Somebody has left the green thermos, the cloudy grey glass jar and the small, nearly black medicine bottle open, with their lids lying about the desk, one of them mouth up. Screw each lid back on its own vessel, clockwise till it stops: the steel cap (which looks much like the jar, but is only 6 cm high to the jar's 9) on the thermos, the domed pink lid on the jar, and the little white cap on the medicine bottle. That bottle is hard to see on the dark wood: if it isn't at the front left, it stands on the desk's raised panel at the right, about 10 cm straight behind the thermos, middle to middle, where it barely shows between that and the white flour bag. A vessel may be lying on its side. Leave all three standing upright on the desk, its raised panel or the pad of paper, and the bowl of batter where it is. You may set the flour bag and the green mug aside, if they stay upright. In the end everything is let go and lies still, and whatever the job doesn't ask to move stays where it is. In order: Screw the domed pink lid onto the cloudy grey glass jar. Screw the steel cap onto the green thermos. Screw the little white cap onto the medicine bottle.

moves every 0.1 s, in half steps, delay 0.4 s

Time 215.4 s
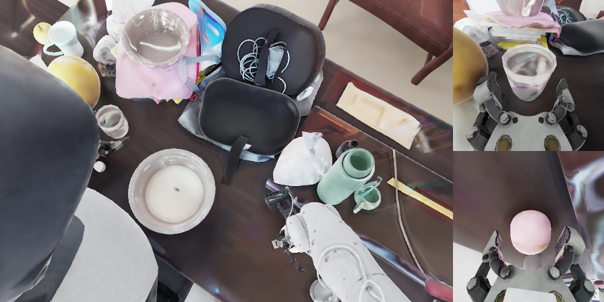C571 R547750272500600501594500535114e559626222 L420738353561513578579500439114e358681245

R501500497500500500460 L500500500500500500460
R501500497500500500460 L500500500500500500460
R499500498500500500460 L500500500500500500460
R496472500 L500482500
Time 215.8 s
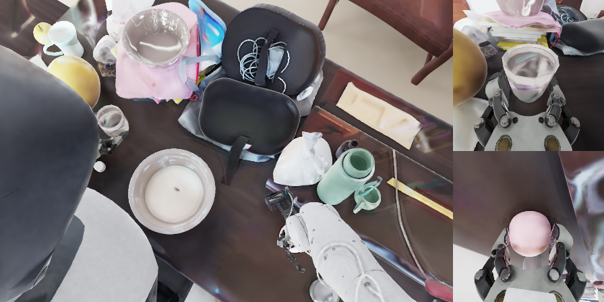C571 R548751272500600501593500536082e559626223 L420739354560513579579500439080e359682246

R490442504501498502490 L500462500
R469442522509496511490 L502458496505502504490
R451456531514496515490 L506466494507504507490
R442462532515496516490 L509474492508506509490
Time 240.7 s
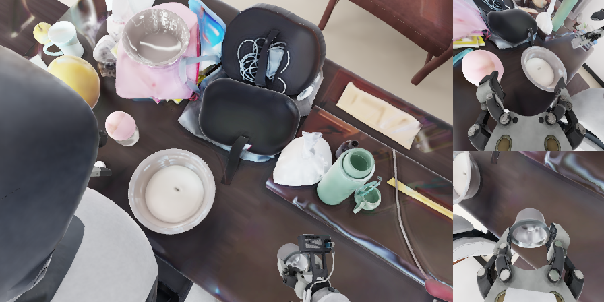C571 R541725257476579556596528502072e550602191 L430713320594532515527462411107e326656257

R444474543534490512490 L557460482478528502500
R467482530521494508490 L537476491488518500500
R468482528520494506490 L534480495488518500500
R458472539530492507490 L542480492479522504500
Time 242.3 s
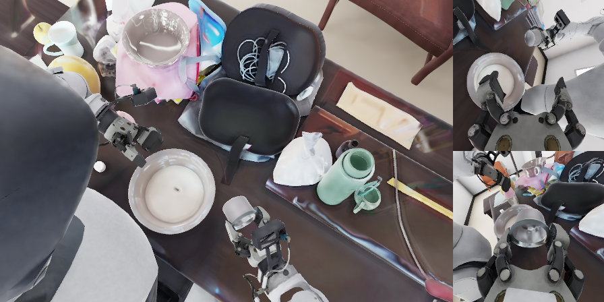C571 R508706283449518584585528545072e549636177 L461695312579530447489422439107e340670312

R460464538526494507490 L543484501485518502500
R468470535519496504490 L538488497489514502500
R473478529514498503490 L531492492491510501500e535490532
R477482524511498502490 L525496491493508500500e522484531
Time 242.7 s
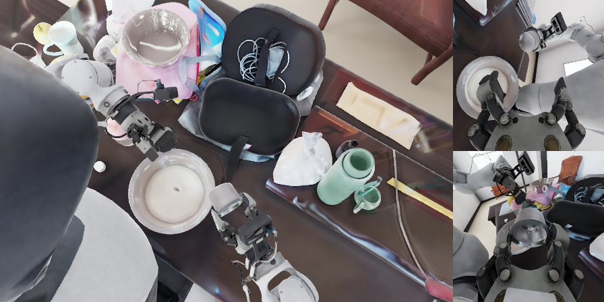C571 R500701289446503584582523552072e546648176 L467692312572526435485415449107e352676318

R481488519508498502490e482536505 L516502495497506502500
R485490514507498503490e483530504 L514500496497504502500
R489490512505500504490 L513498494
R490492511504500502490 L511498495498504501500e510486520
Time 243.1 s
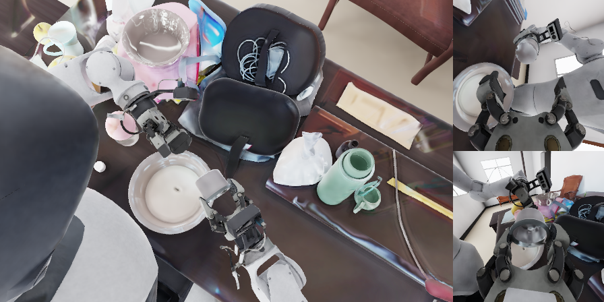C571 R493695296443489581580517558072e541661177 L475690311563520425481410460107e364677325

R491492508 L511498495497504502500e508480523
R493494507504498500490 L508500497
R491494508 L506502498498502501500
R491494508 L508500497
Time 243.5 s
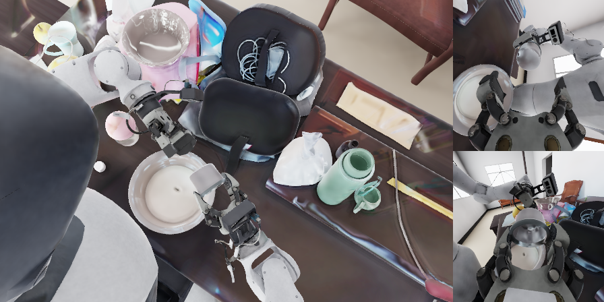C571 R490693298442485580579516560072e538666178 L477690311562519424481410462107e367677327

R493496504503500501490 L507500496498502501500e507488515
R497496502 L505498497e504486514
hold
hold
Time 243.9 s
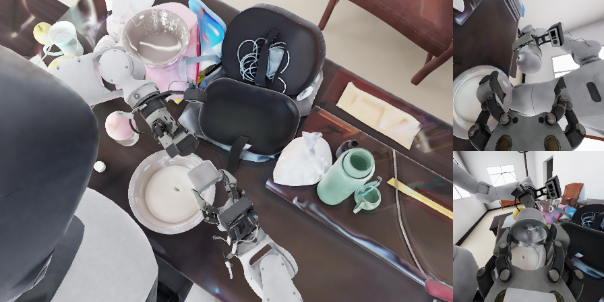C571 R488692300442483580578515560072e537668179 L479689310560518422481409464107e369674330

hold
hold
L515504483
L528508466
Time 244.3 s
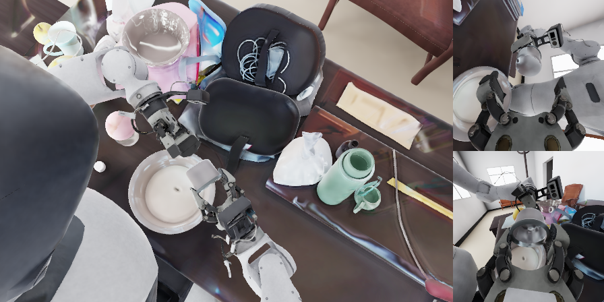C571 R488692300442482579578514561072e537669179 L479689310559518421481408465107e370673331

L532506453
L529504456
L522504467
L518502472
L515502476
L514502477
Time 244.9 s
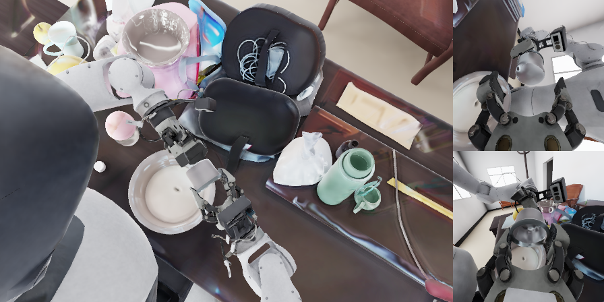C571 R488692300442482579578514561072e537669180 L485691304560518422481408465107e372674331

L507502486
L506500487
L509502487
L509502485
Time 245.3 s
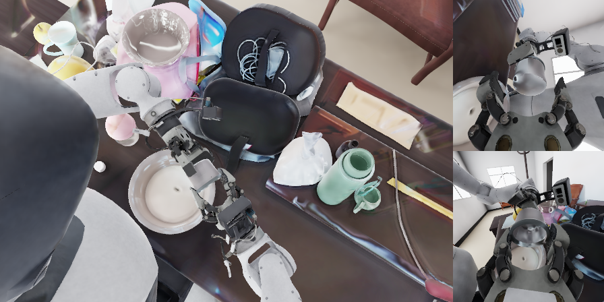C571 R488692300442482579578514561072e537669180 L488691300560518422481408465107e375676330

L506502487
L507502488
L507500486
L507500488
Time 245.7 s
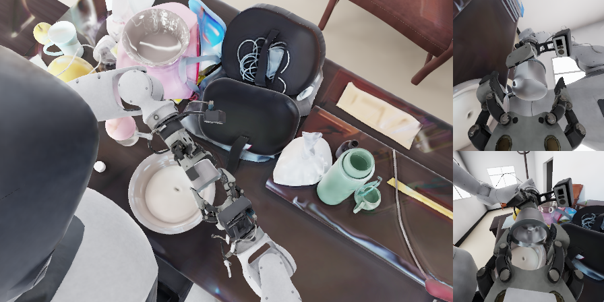C571 R488692300442482579578514561072e537669180 L490692298559518422481408465107e376677329

L503500493499502498460
L501500494499502498460
L500500496500502500460
L500500496500502500460
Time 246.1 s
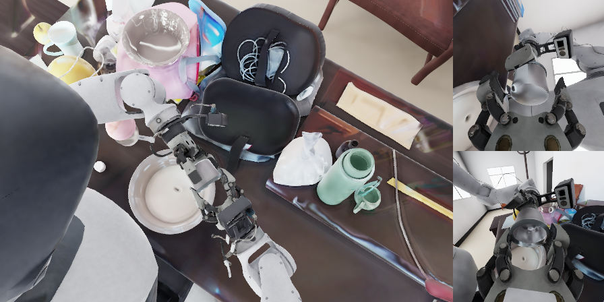C571 R488692300442482579578514561072e537669180 L491692296559518422481408465107e377677329

L501500494500502500460
L501500494500500500460
L500498496
hold
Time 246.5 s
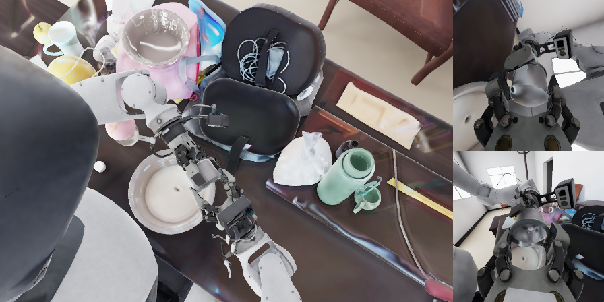C571 R488692300442482579578514561072e537669180 L491692296559517421480408465081e377677329

hold
hold
hold
hold
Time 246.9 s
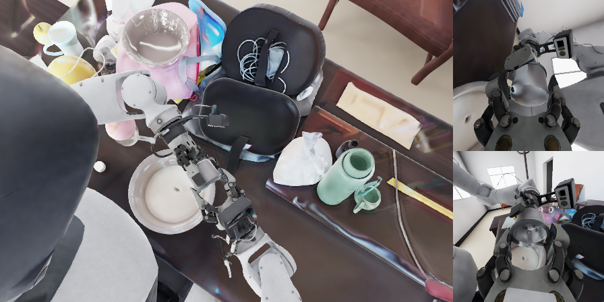C571 R488692300442482579578514561072e537669180 L491692296559518421481408465081e377677329

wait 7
R498498501500500500534
R498498501500500500534
R500498500500500500529
R500502500500500500510
hold
hold
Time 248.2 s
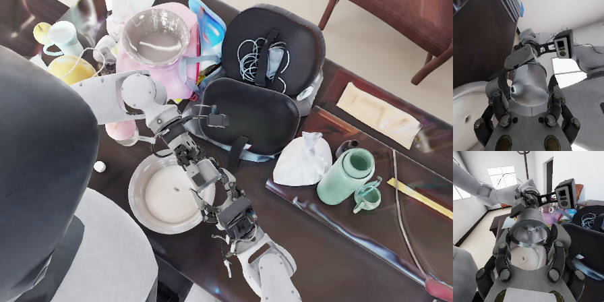C571 R488692300442482579578514561086e537669180 L491692296559518421481408465080e377678329

hold
hold
R518506476 L501498502498494504490
R536510453 L501496502496488509490
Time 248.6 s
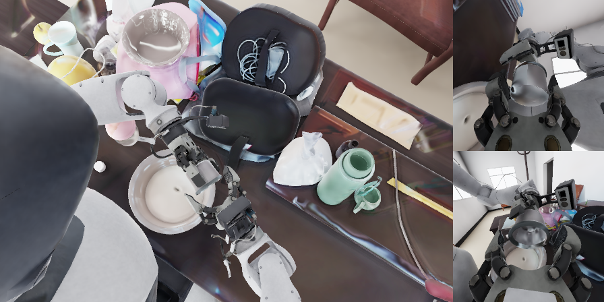C571 R488691300442482579578514561105e537668179 L491692296559518421481408465080e377678329

R530516464 L498498504497492507490
R537520476498506497515 L498496504497492507490
R555520479502512496515 L499496506498486511490
R567530474501514494509 L496494505498484511490
R540520484501508497500 L495498503497492507490
R540522500501512494500 L498498504498492508490
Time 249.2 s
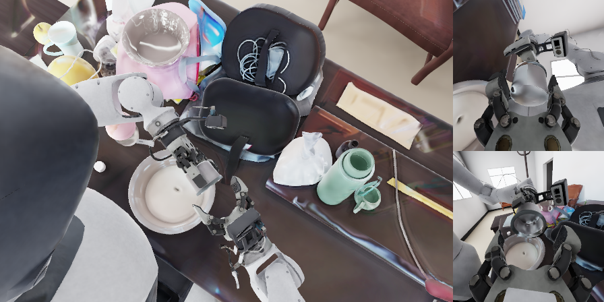C571 R492693295442481579578514561105e539664177 L491691295562518424486407466080e375678328

R558522508506520494500 L499496506498486511490
R569528511506524494500 L498492504498486511490
R539518506503514498500 L497498502497492507490
R541514505501516497500 L499494506499490506490
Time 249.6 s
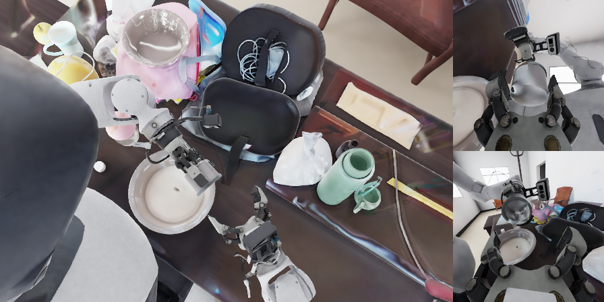C571 R502696291448481583583512555119e540660175 L491691295567521428495405468080e372677328

R561516506500522496500 L500496507498484511490
R573520506500524496500e486514493 L499492506498484511490
R544512502501514497500e486514493 L498496504499492506490
R544510498499516498500 L500494507500490504490
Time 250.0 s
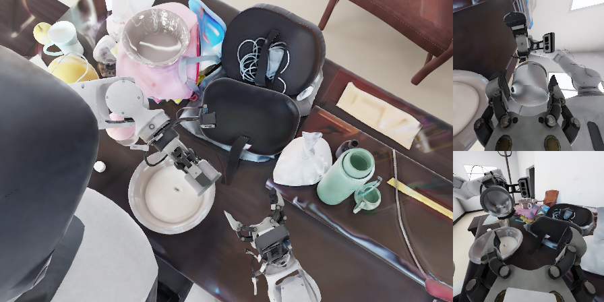C571 R513701292458480589590507544119e539662175 L491690295570524433504405470080e369677327

R562510496498520497500 L500494512501484509490
R572512494495522496500 L499490510499484510490
R547506496495514496500 L500492507499490506490
R547506491495514496500 L503492508500490504490
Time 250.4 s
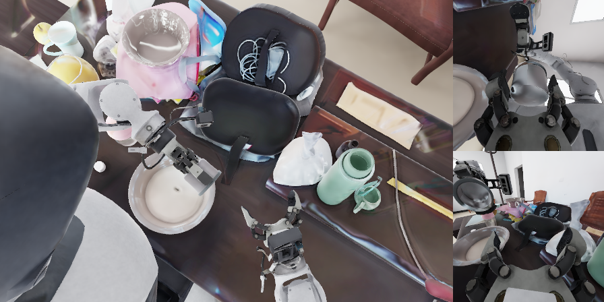C571 R525703293472481594595504530119e537664174 L492689296575529441515405472080e366676326

R563504488493520497500 L503494512503486508490
R572506487491522496500 L503488512504484510490
R544504491493514497500 L502492511503488505490
R544502491494514499500 L504490510504490502490e501508490
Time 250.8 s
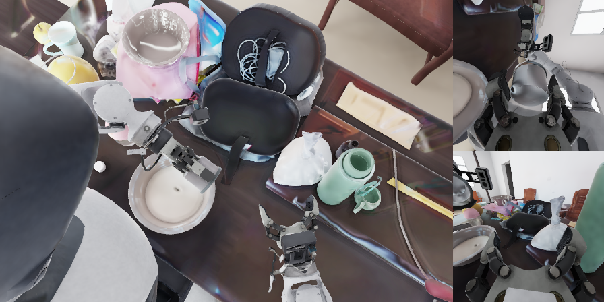C571 R536705293482483597598503518119e537663173 L492687297578532447521406474080e364676326

R559502488492518498500 L504492514504486507490
R563500488492518495500 L508486512503484505490
R544500491493512497500e500490493 L505488508502488503490
R536502496494510499500e496498493 L509494504501492502490
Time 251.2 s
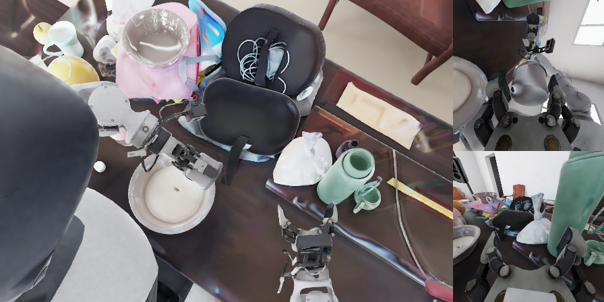C571 R548706291495488599600501505119e538659172 L493686299581537455529408475080e363676325

R534500502497510499500 L512498504501494502490
R529500505497508499500 L511500502502494503490
R527500504497508499500 L511500502504494502490
R523498502499506498500 L510496501
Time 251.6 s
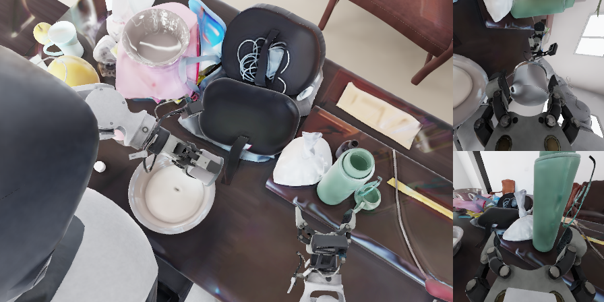C571 R560706289508493599600499492119e539655171 L494685302583543465536410477080e364678324

R518498503499504498500 L507498500501498502490
R515500502497504499500 L507500503
R514498503500504500500 L507500503500496500490e502492511
R511498502500504500500 L505502504e500490512
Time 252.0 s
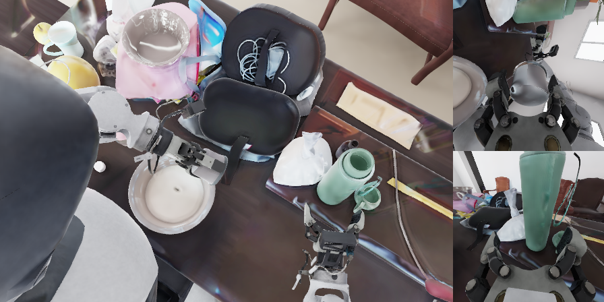C571 R565707289513495599599499487119e539656171 L496685302584544469539411477080e367679323

R513500501 L502504503504498502490
R511498502499504498500 L502500503
R508498502
hold
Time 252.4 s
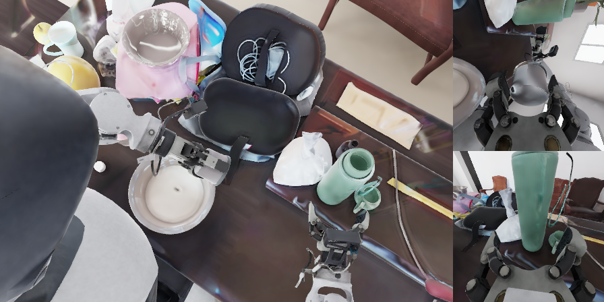C571 R568707290516496599599498484119e539656171 L497684302585545471540411478080e368679324

hold
hold
R500500504501508497489
R500502507500518493489
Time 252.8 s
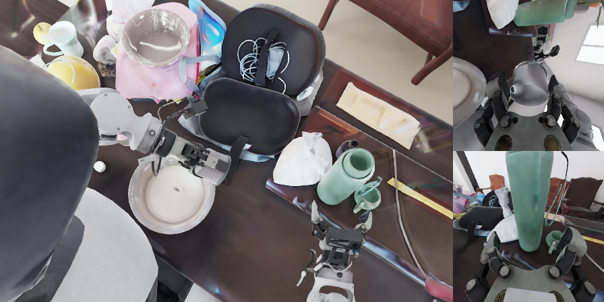C571 R570707290518497598598497482119e539656171 L498685302584546472541411477080e368679325

R495502510500524488492
R493504512500528488500
R494504513502530489500
R494502516502532489500
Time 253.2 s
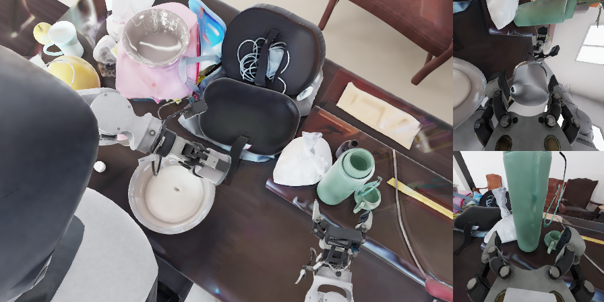C571 R571707290521497598598496479116e539657171 L498685303584546472541411477080e368679325

R492502517505532492500
R491498520508532495500
R491500520511532498500
R491502523512532500500
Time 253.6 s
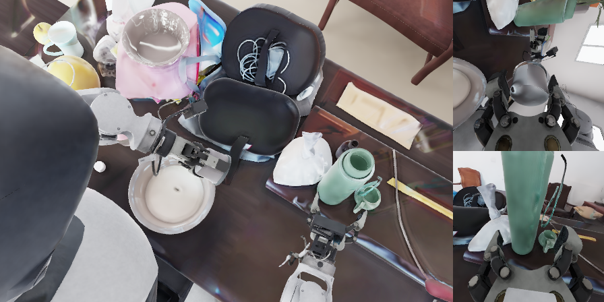C571 R571708292543494590589484456108e533666172 L498685303584546472541411477080e368679325

R492504521513534501500e430578550
R492502521515534502500e421576558
R497502521517534504500
R499502524514532503500
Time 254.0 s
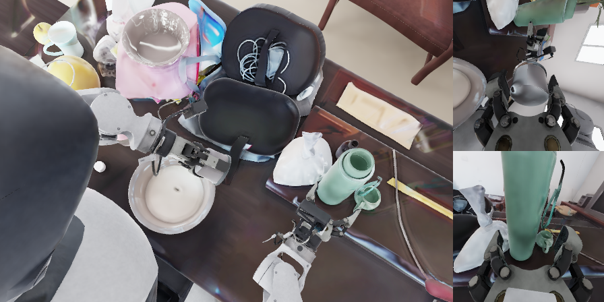C571 R570707294561488578577483438108e525677176 L498685303584546472541411477080e368679325

R506498527511526502500
R512496526508518502500e439534560
R513494520507512500500e440526548
R516504506505510504500
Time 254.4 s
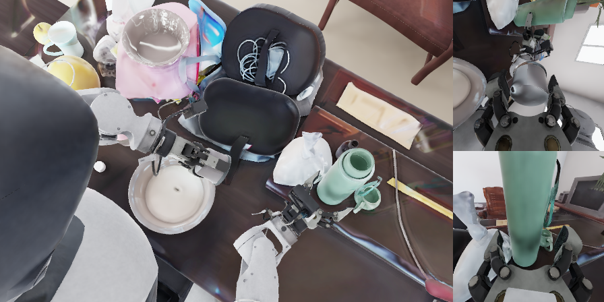C571 R570708298580481557556490418108e511692188 L498685303584546472541411477080e368679325

R513502506
R513498506
R512498507e470506512
R510498505e464508514
